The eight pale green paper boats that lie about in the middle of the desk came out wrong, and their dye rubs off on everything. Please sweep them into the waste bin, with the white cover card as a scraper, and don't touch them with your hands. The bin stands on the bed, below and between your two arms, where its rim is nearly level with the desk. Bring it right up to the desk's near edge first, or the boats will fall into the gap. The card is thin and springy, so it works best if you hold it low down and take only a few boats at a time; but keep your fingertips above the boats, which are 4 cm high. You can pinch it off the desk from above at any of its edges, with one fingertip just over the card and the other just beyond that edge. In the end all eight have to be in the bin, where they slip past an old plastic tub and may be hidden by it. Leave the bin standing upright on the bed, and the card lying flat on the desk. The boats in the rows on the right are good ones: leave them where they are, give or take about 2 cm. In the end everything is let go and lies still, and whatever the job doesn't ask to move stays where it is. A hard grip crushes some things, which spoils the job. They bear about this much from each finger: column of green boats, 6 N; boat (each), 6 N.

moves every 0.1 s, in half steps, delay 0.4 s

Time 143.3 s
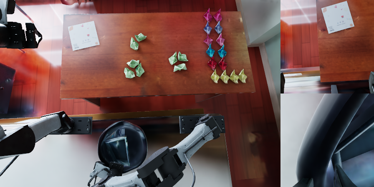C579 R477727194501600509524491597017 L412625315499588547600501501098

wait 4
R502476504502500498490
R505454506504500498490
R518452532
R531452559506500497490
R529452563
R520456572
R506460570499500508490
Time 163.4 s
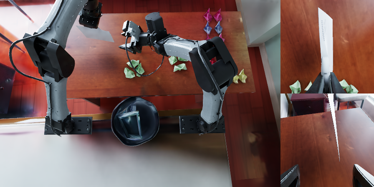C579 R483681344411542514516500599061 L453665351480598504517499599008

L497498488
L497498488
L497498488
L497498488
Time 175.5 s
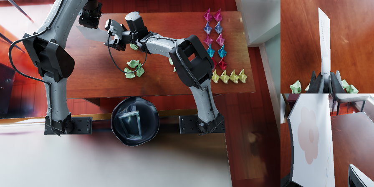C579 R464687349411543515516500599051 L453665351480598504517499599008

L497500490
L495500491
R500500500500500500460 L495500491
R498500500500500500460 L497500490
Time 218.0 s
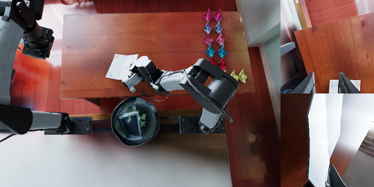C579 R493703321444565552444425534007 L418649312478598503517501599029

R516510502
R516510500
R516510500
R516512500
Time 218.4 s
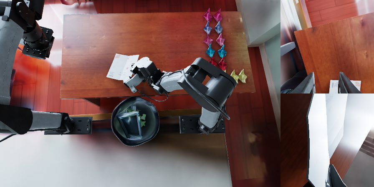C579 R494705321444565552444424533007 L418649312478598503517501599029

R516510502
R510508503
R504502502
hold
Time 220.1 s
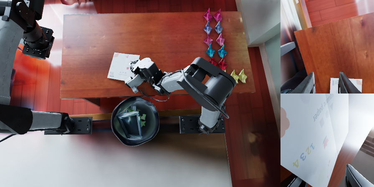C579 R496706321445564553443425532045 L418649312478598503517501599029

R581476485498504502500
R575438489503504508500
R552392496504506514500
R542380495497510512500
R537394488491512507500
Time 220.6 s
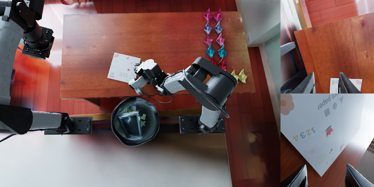C579 R504710319450569552441428537045 L418649312478598503517501599029

R542420479482514502500
R538448478480514498500
R534456484482514498500
R523462489486510500500
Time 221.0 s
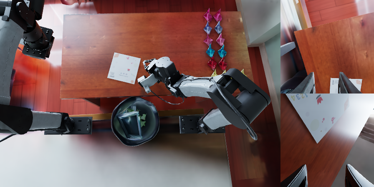C579 R513696320449564557447424538045 L418649312478598503517501599029

R520468496490508501500
R510474499494506503500
R502476502
R496474504
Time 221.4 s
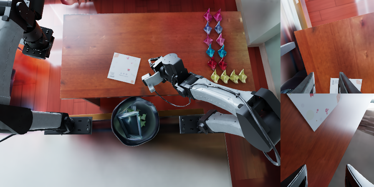C579 R519685317452567557450426545045 L418649312478598503517501599029

R493470507503500506500
R491468509505500507500
R491466509505500507500
R491470509505500507500
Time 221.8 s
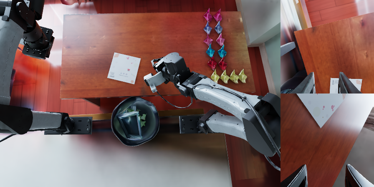C579 R522685316456571555450430551045 L418649312478598503517501599029

R494482505
R496496500
hold
hold
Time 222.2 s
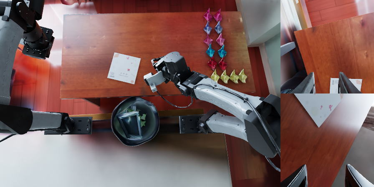C579 R521683316455570556452429551045 L418649312478598503517501599029

hold
hold
hold
hold
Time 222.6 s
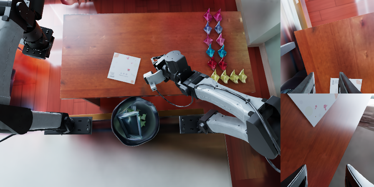C579 R521681317454569556453427550045 L418649312478598503517501599029

hold
hold
hold
hold
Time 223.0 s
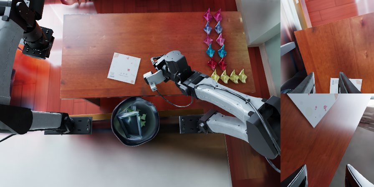C579 R521681317454569556453427550045 L418649312478598503517501599029

hold
hold
hold
hold
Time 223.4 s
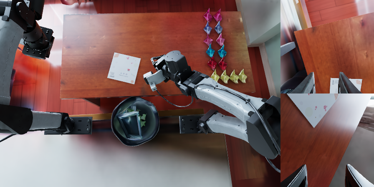C579 R521681317454569556453427550045 L418649312478598503517501599029

done
